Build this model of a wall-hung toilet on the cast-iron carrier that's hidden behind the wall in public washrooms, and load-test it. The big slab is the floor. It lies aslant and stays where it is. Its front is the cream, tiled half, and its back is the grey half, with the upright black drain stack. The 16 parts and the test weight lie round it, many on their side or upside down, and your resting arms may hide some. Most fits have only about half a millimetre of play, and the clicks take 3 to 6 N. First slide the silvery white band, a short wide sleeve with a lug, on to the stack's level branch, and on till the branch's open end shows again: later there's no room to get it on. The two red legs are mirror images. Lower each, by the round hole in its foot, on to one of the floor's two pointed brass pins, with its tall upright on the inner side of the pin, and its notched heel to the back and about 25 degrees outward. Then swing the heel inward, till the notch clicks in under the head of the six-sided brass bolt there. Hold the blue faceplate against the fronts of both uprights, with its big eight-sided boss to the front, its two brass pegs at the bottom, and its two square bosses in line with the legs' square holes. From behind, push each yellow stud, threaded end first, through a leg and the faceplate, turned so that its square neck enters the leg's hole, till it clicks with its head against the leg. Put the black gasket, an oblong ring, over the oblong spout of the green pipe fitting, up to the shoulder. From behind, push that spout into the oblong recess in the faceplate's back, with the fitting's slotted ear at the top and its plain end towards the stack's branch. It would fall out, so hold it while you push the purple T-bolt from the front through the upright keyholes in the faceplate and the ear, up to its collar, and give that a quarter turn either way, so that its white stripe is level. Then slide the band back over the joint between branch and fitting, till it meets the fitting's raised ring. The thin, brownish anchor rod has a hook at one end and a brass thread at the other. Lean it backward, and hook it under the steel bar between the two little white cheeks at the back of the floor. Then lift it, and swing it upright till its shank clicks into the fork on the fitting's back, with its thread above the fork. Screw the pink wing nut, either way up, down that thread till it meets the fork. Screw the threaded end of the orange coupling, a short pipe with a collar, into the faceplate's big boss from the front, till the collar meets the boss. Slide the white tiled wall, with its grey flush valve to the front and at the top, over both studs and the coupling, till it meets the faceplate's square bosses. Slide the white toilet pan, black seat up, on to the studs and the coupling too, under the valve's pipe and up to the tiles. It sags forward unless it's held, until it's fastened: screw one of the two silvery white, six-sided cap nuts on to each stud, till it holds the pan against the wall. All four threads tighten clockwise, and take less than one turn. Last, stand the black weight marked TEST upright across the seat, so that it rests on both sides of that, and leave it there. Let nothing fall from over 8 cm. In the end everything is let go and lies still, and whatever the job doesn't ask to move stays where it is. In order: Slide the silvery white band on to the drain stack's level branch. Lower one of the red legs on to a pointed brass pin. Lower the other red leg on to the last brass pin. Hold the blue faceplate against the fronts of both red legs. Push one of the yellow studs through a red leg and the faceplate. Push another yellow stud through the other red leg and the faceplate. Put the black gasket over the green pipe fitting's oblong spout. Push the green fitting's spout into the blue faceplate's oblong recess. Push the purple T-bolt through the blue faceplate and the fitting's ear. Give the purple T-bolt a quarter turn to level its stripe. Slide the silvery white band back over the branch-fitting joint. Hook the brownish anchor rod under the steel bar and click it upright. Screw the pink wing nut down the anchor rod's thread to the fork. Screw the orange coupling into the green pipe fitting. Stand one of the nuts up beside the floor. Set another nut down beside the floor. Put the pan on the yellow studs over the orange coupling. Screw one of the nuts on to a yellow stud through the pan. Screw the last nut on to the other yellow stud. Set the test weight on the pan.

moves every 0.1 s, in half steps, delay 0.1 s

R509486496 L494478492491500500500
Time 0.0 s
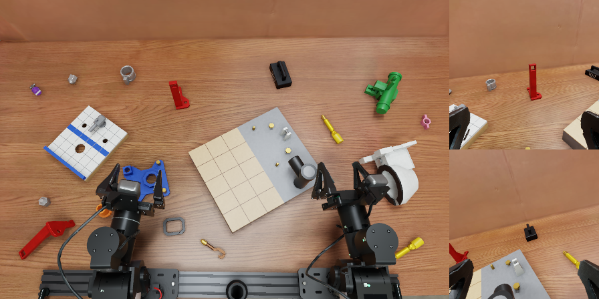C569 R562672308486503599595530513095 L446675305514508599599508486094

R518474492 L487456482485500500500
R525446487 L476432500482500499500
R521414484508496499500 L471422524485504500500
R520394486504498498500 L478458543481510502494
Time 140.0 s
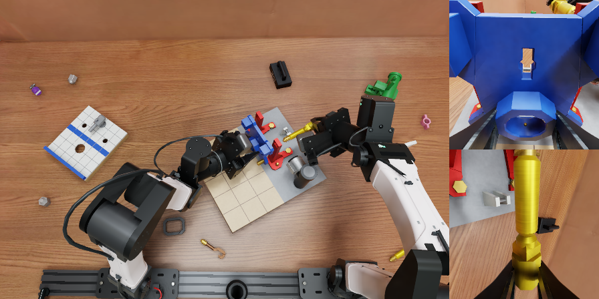C569 R552684338464571561466430562020 L515700329584528547548501412044

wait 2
R498498496 L505500502
R496498495 L511498504
R495498494501502497490 L513498505
R492498493 L515498504
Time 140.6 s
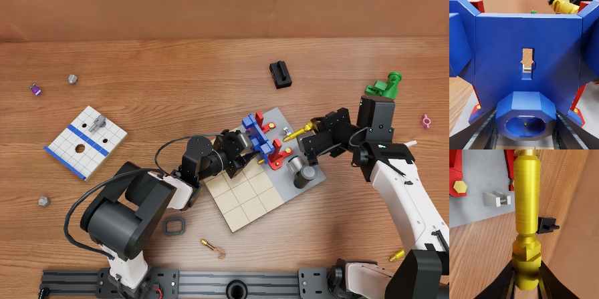C569 R552684338464571560466430562020 L516700330584529546548501412044

R490496493 L516500506
R493490494 L513500505499502498490
R497486497 L508500503
R499486498 L504500500
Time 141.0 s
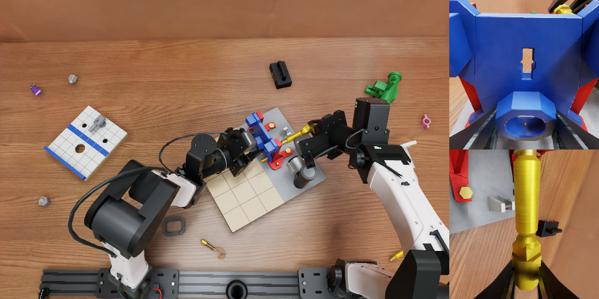C569 R550686337464572559464431563020 L518700331584529546548501412044

R499486498 L504498498
R499486498 L504496498
R499486498 L504496498
R502490499 L503496497
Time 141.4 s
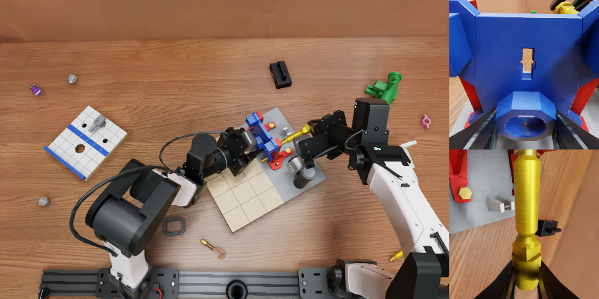C569 R550685337465572560464430562020 L518700331584529546548500412044

R502496499 L503496497
L503496497
L503498497
L501498497
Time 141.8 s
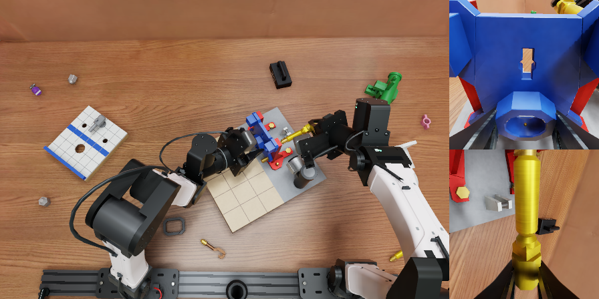C569 R550684337466571561465430562020 L518700331584529546548500412044

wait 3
R498498501 L501498497
hold
R496496502
R496496502
R496496500
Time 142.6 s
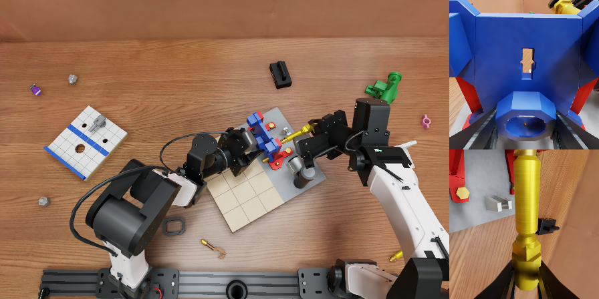C569 R550684337466571561465430562020 L518700331584528546547500412044

R496496500
R496496500
R497498499
R497498499
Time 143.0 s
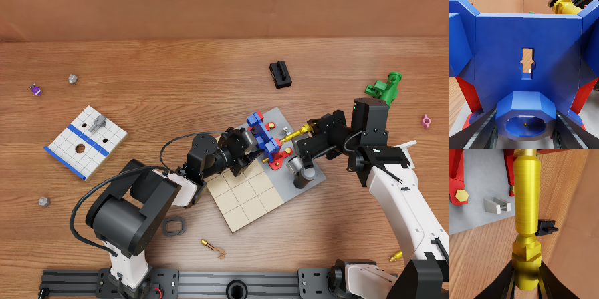C569 R549684336466571561465430562020 L518700331584528546547500412044

R497500497
R497500497
R497502497
R494502496
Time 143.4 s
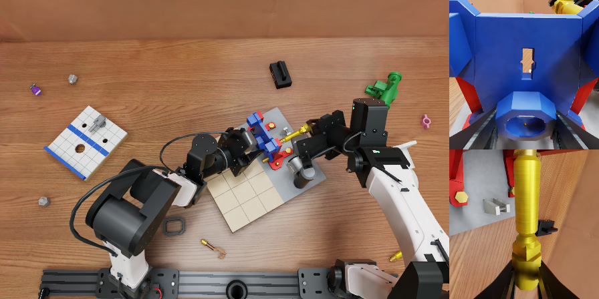C569 R549683336466571561465430562020 L518700331584528546547500412044

R494502496
R495500498
R497500497
R497500497
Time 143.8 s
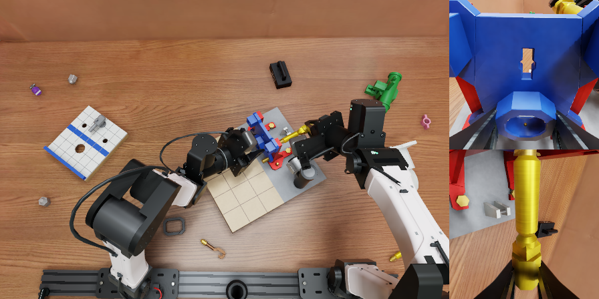C569 R548684336465571561465430562020 L518700331584528545547500412044

R497500497
R495500498
R495502498
R497502497
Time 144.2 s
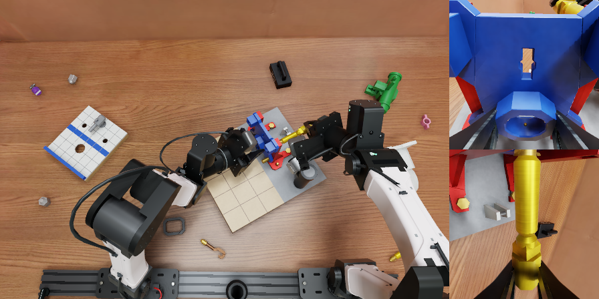C569 R547683335465571561465430562020 L518700331584528545547500412044

hold
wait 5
R499500498 L497502503501498502490
R496500495 L494502505
R496500495 L494500505
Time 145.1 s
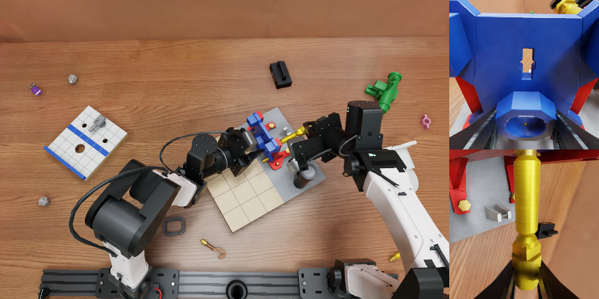C569 R546684335466571561465430562020 L518700331584528545547500412044

R494500496 L494500505
R494502496 L494500507
R491502495499498503490 L494500507
R490502493 L497500503
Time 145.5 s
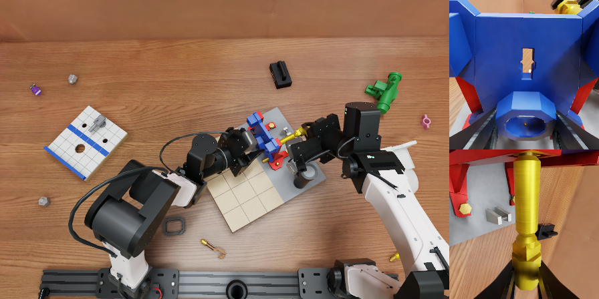C569 R545684334466571561465430562020 L518700331584529545547500412044

R485502491 L501498502
R482502490497496503490
R482502489495494504490
R476504487496492506490
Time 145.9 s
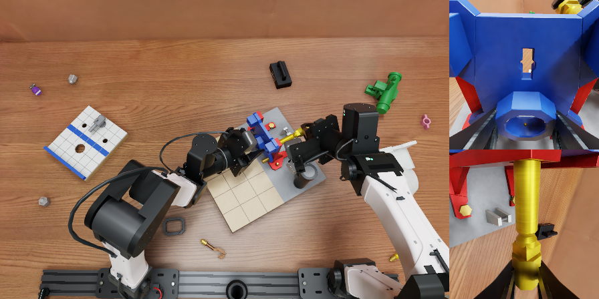C569 R545683334467571562465430562020 L518700331584529545547500412044

R471504485496490506490 L502498504
R471504485496492506490 L502498504
R473504484496492506490 L502498504
R481504487495494504490
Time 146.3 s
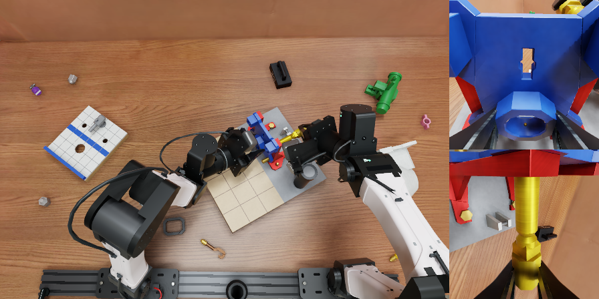C569 R543684333465571561465430562020 L518700331584529545547500412044

R487504491495494504490
R488504492495494504490
R488504492495494504490
R488504492495494504490
R488502492497494503490
R488502492497494503490
R489502494497494503490
R489502494497494503490
R489500496499494503490
R490500498
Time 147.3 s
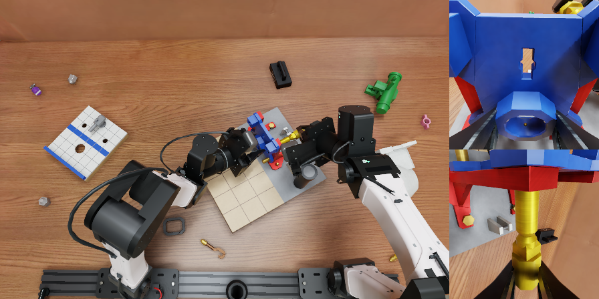C569 R542684332465571561466430562020 L519699331584529545547500412044

L497500503
L497500503
R503500503 L497500503
R503500503 L497500503
R503500503 L497500503
R503500503 L497500503
R503500503 L497500503
R503500503
R503500503
R503500503
R489500494500500500490
R471500485
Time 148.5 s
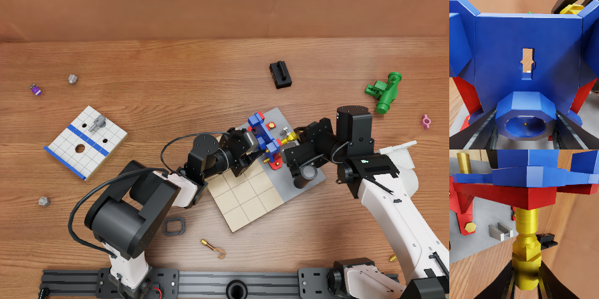C569 R540684331462571559465430562020 L519699330585528545547501412044

R468500482
R474502481
R475504478
R474504477
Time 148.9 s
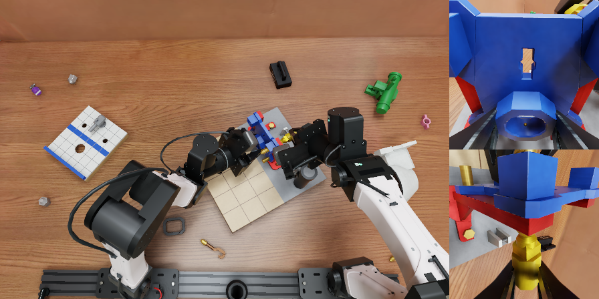C569 R537684330463571559463430561020 L519699331584529546548501412044

R475504478
R475504478
R476502480
R478504479
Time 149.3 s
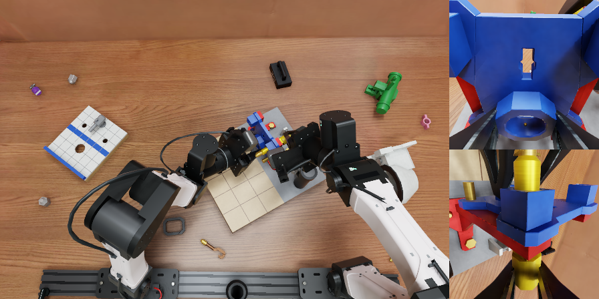C569 R533684328463571559463430561020 L519699331584529546548501412044

R485504482
R480504480496498506490
R476504480495494509490 L503498501
R473504479493492510490
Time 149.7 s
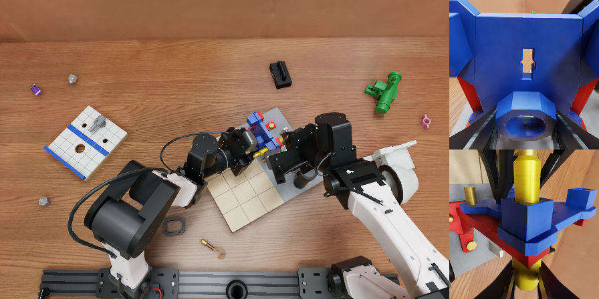C569 R533683328465572560463430562020 L518699331584529546548501412044

R470504476494492511490 L503498503
R470504476494492511490 L503498503
R471504476494492511490 L503498503
R471504476494490511490 L503496503
R471504476494490511490 L503498503
R471504476494490511490 L503496503
R471504476494490511490 L503496501
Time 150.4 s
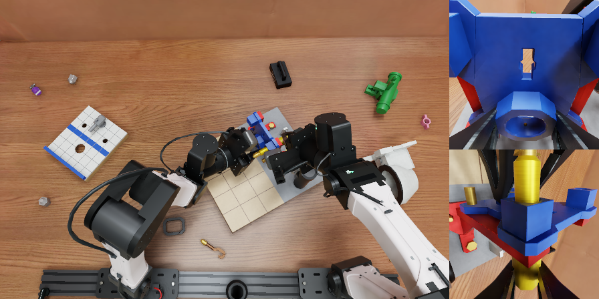C569 R533684328465572560464430562020 L518699331584529546548501412044

R470504478493490510490 L503496503
R471504480495490509490 L503496503
R471504480495490509490 L502496504
R471504480493490510490 L502496504
R471504480493490510490 L503496503
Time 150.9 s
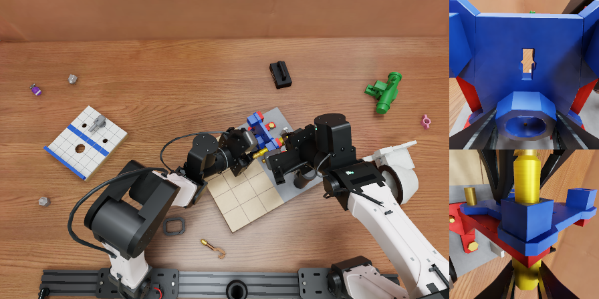C569 R533684327465572560464430562020 L519700331584529546548501412044

R471502480496490511490 L502496504
R471504480496490511490 L502496504
R471504480493490510490 L502496504
R473504479493490510490 L502496504
R471502480493490510490 L502496504
R491502491497498503490 L499500503
R507500501502506499490 L495502504
R510500502502506499490 L495504502
R507502501502506499490 L496502502
R507502501502506499490
R507502501502506499514
R507502501501506497514
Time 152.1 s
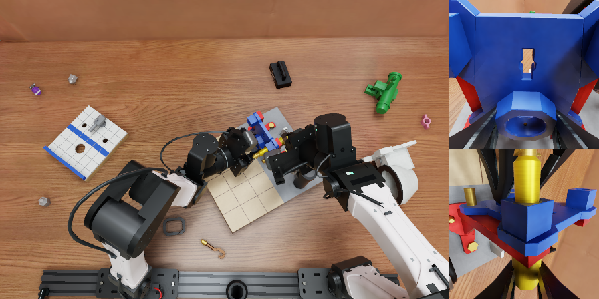C569 R533684327465571560464430562020 L519700331584529546548501412044

R509502500501506497512 L498504501
R517496508504510498500 L497506499
R519496509504510498500 L497506499
R518496510503510497500 L499506498
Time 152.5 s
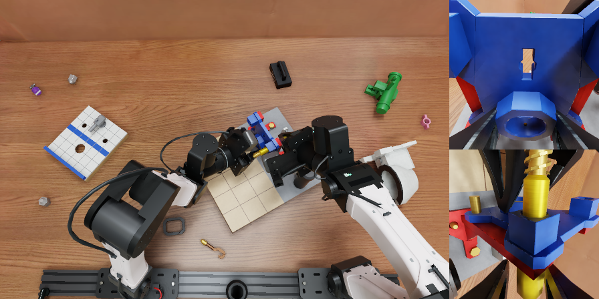C569 R531684326463571560464430562032 L519699331584528546548501412044

R519488498501508497500 L499506498
R519480489 L499506498
R516478486 L499506498
R514478492 L499506498
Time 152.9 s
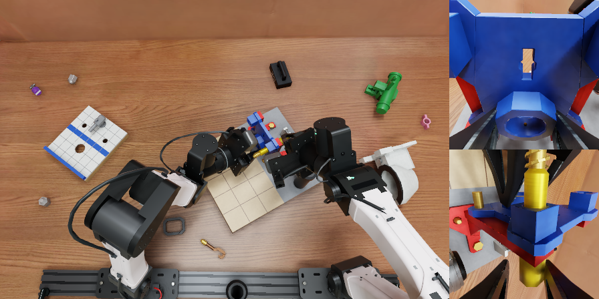C569 R533683325466572561465430562032 L519699331584528546547501412044

R515482493 L499506498
R513482494 L499506498
R511478495 L497506499
R509476496 L497506499
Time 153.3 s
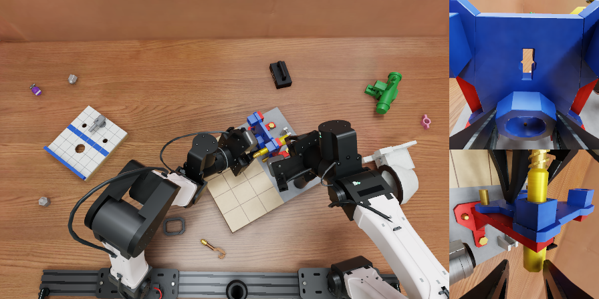C569 R534681322466572561465431563032 L519699331584528546547501412044

R510474498 L499506498
R507476501 L499506498
R505478506 L499506498
R503480507 L499506498
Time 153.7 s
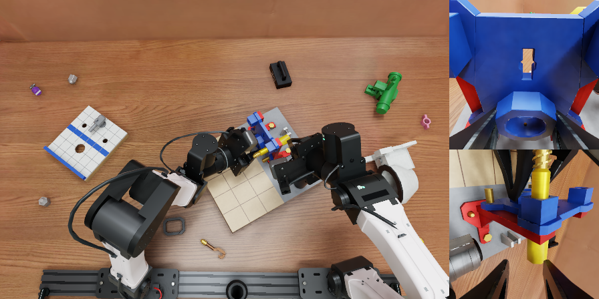C569 R535680321467572560465431564032 L519699331584528546547501412044

R501482508 L499506498
R501482508 L499506498
R501482508 L497506499
R501482508 L497506499
R499482507 L499506498
R497488503 L499506498
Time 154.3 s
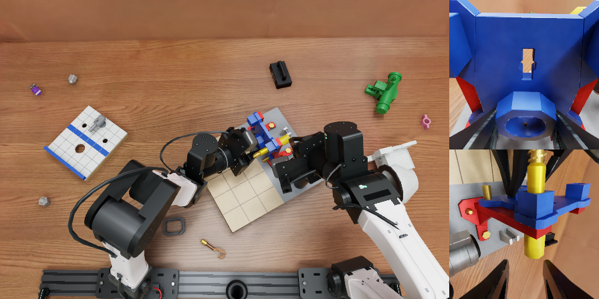C569 R536679321467572561466431564032 L519699331584528546547501412044

R496494502 L499506498
L499506498
L499506498
L497506499
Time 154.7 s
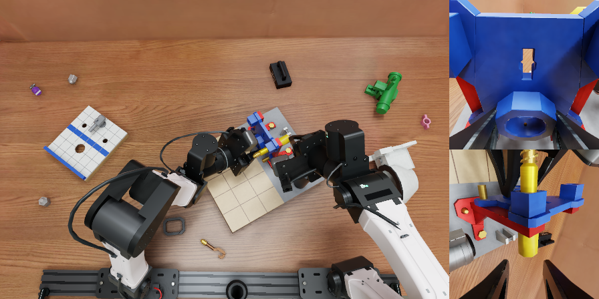C569 R536678322467571562466430563032 L519699331584528546547501412044

L497506499
R504490494490512502500 L499506498
R508476490483524506500 L499506498
R514466492480538509500 L499506498
R521468493481546511500 L499506498
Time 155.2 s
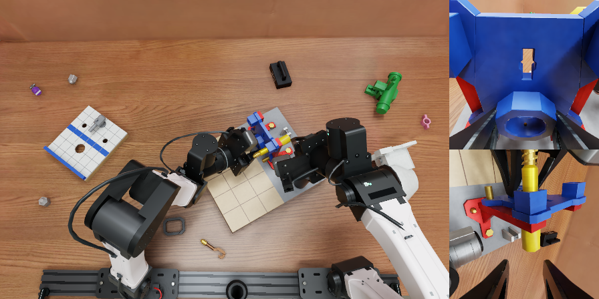C569 R537675320469575558469434569032 L519699331584528546547501412044

R528476489479550512500 L499506498
R534482489478554510500 L497506499
R539482489479554512500 L497506499
R543486489479554512500 L499506498
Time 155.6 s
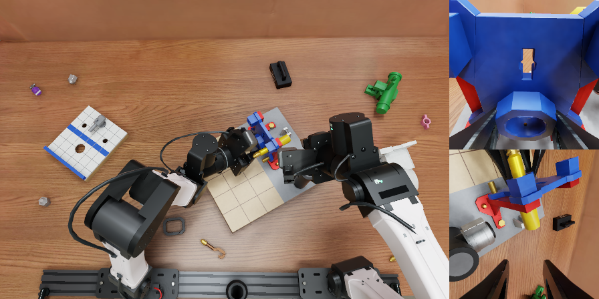C569 R541671317478581554488443581032 L519699331584528546547501412044

R547492487479554512500 L499506498
R553496487478556510500 L499506498
R557500485479556512500 L499506498
R558502483481554511500 L499506498
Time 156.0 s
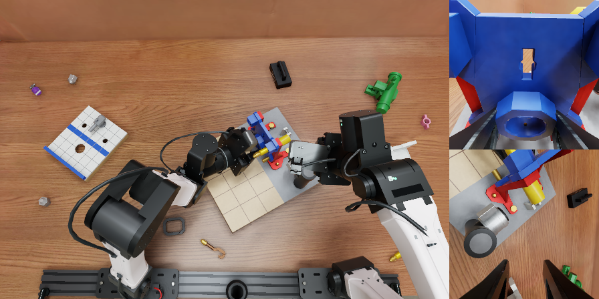C569 R548668313486587548511453588032 L519699331584528546547501412044

R560504482481554511500 L497506499
R559504480481552511500 L497506499
R562506481481552511505 L499506498
R563510478481552511505 L499506498
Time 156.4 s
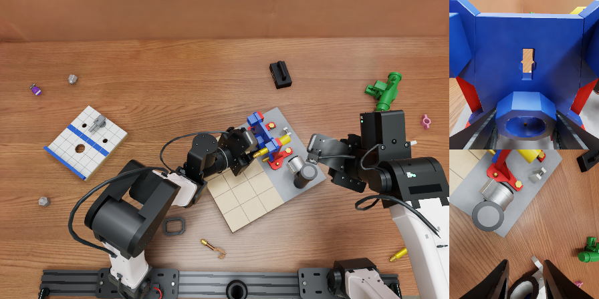C569 R557668310492591541534463587032 L519699331584528546547501412044

R562514476481550511500 L499506498
R561514475482548513500 L499506498
R561516475483548512500 L499506498
R561518475483548512500 L499506498
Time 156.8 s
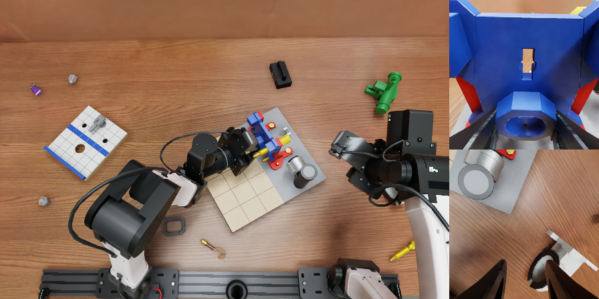C569 R570669304499595532560475576037 L519699331584528546547501412044

R563520474482548513500 L497506499
R565522473482548513500 L497506499
R565522473483546512500 L499506498
R562524472483546512500 L499506498
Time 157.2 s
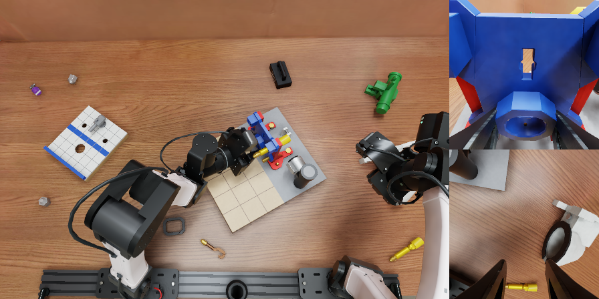C569 R582672299501598522579486560037 L519699331584528546547501412044

R564524471483546512505 L499506498
R564526471483546510505 L499506498
R563528469483546510500 L499506498
R563530469483546510500 L497506499
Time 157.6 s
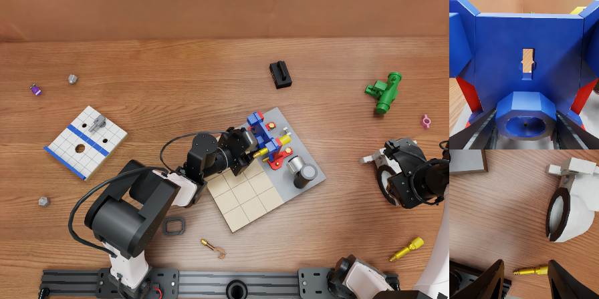C569 R594675294500599513592495539041 L519699331584528546547501412044

R564532467481548511500 L497506499
R564532467480548509500 L499506498
R564532467480548509500 L499506498
R563532465479548507500 L499506498
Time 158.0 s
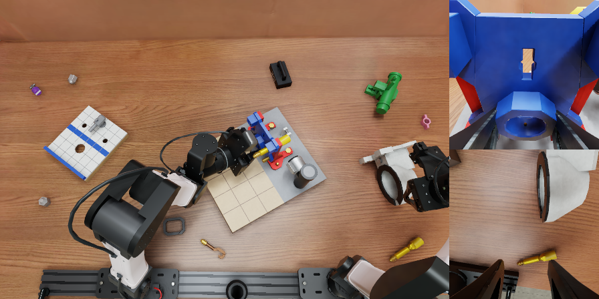C569 R605680290496600506599503515041 L519699331584528546547501412044

R560534464477548508500 L499506498
R558536463477548508500 L499506498
R554536465476550506500 L497506499
R552538464475550507500 L497506499
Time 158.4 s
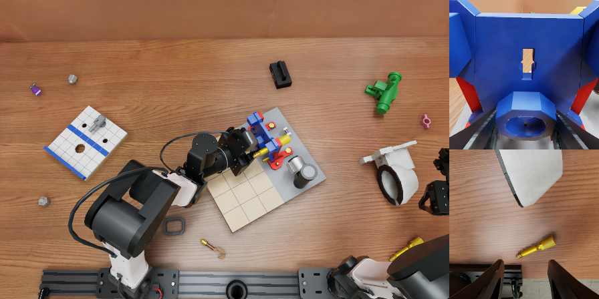C569 R616685285491600499599509491041 L519699331584528546547501412044

R550538464475550507500 L499504498
R547540463475550507500 L499506498
R541540464475550507500 L499506498
R536540464475550507500 L499504498
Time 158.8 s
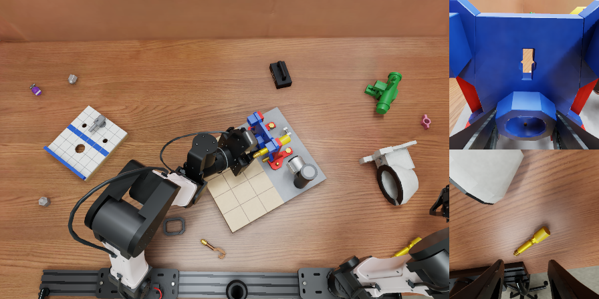C569 R624690280485599493593512466041 L519699331584528546547501412044

R531540466474552510500 L499506498
R529542467474552510500 L497506499
R524544470473552508500 L497506499
R517544470473550508500 L499504498
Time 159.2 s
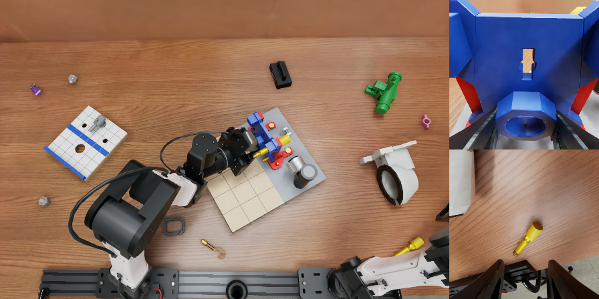C569 R629696276477596488581512443041 L519699331584528546547501412044

R509532476478536505500 L499506498
R504530479478534505500 L499506498
R503530481479534507500 L499506498
R500532480479534507500 L499504498
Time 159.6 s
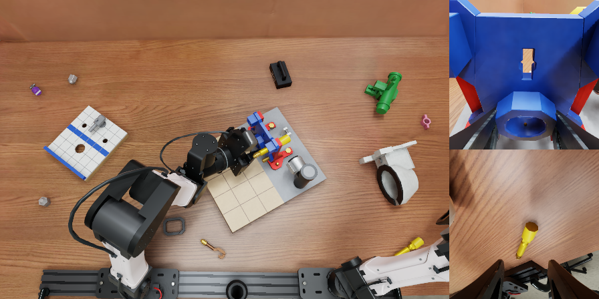C569 R631700274471594485568510428041 L519699331584528546547501412044

R498532481481530506500 L499506498
R494528483483526506500 L497504499
R493528485483524506500 L497506499
R492528486484524507500 L499506498
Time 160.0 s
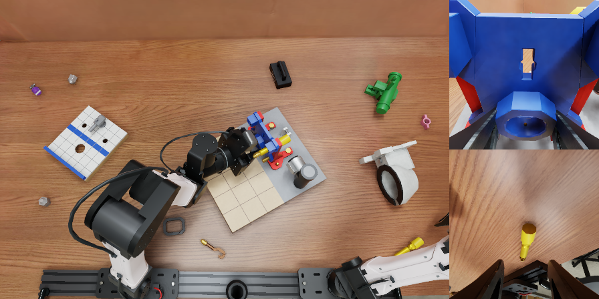C569 R631703272466593484558507419041 L519699331584528546547501412044

R492528486484524507500 L499506498
R492522486487518506500 L499504498
R494516487489512505500 L499506498
R493514490491506504500 L499506498
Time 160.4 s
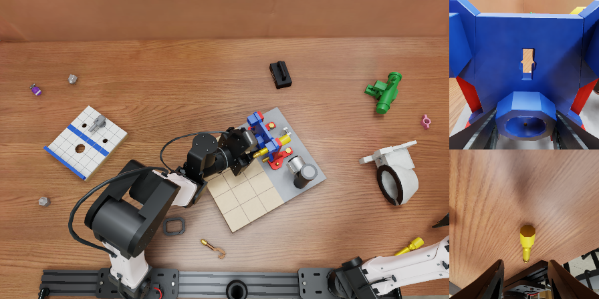C569 R631706271463591483550504414041 L519699331584528546547501412044

R493514490491504504500 L499506498
R494514492491504504500 L499506498
R494514492493504503500 L499506498
R494510492493502503500 L497506499
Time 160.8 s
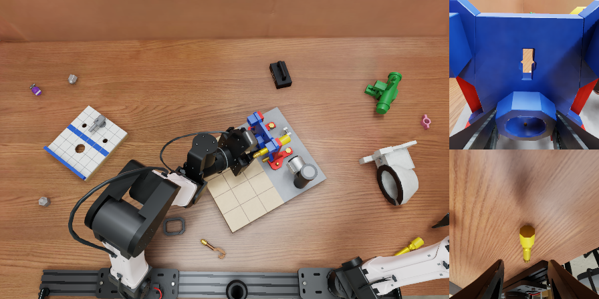C569 R631706271462591483549504413041 L519699331584528546547501412044

R495506494 L497506499
R495504494 L499506498
R496504495 L499506498
R494502496 L499506498
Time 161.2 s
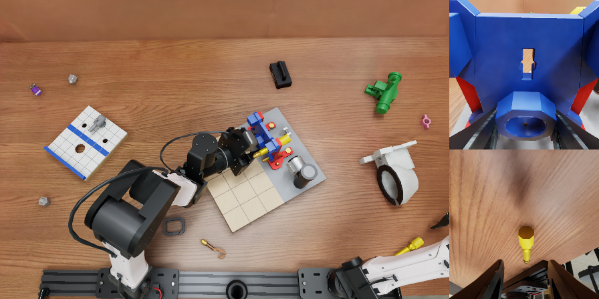C569 R631707270461590481547502412041 L519699331584528546547501412044

R495502498 L499506498
R495502498 L499506498
R495502498 L499506498
R495502498 L499506498
R496502500 L497506499
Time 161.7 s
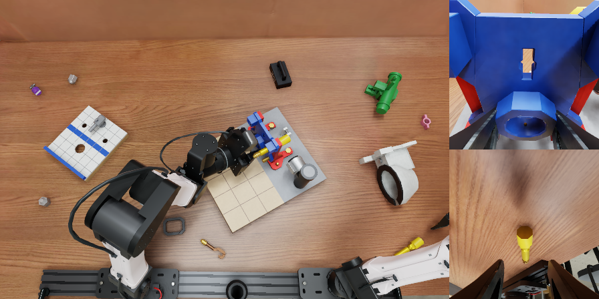C569 R631707270461590481548502412041 L519699331584528546547501412044

L497506499
L499506498
L499504498
R489522496502498499500 L499504498
R481540493 L499506498
R481540493501496497500 L499504498
